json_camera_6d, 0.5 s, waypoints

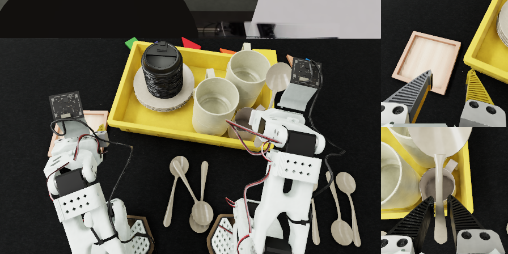R 148 -15 438, 8 -21 97, 98 20 -3, 7. L -186 14 453, -30 -33 89, 95 -17 26, 31. Camera 559, 3 -42 -91
{"right": {"position": [0.148, -0.015, 0.438], "rotation": [0.189, -0.956, -0.222, 0.979, 0.201, -0.032], "gripper": 0.007}, "left": {"position": [-0.186, 0.014, 0.453], "rotation": [-0.070, -0.927, -0.368, 0.951, -0.173, 0.255], "gripper": 0.031}}

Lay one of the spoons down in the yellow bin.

{"right": {"position": [0.023, -0.049, 0.429], "rotation": [-0.554, -0.799, -0.234, 0.800, -0.588, 0.116], "gripper": 0.000}, "left": {"position": [-0.186, 0.014, 0.453], "rotation": [-0.070, -0.927, -0.369, 0.951, -0.173, 0.255], "gripper": 0.030}}
